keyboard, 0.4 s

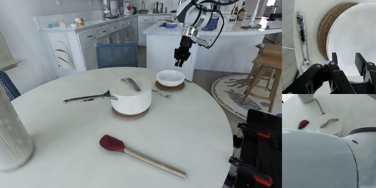R 231 327 900, -27 94 -19, -76 -33 -56, 36. Camera 445, -1 51 86, 100 2 0

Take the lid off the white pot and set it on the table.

> a83 r31 s72 i3 l5
